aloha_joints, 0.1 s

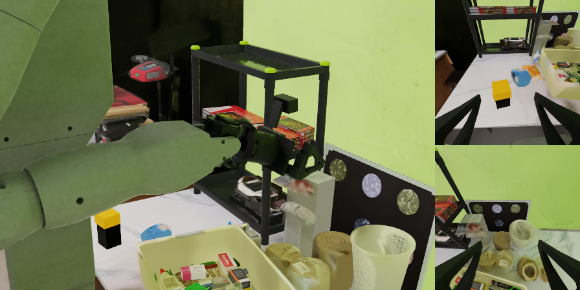R joints 30 -3 -2 125 -5 -26 0, 454 -236 364, 94 1 -35, 1 -100 -2, 89. L joints -49 43 -31 -102 13 -37 -37, 157 251 159, 96 -8 -26, -8 -100 -1, 83. Camera -230 -984 743, 51 79 -34, 84 -55 0
[-0.850, 0.744, -0.540, -1.777, 0.227, -0.654, -0.654, 0.92, 0.520, -0.058, -0.029, 2.189, -0.082, -0.454, -0.002, 0.99]

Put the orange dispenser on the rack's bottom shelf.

[-0.746, 0.585, -0.531, -1.622, 0.163, -0.747, -0.726, 0.83, 0.520, -0.058, -0.029, 2.189, -0.082, -0.454, -0.002, 0.99]
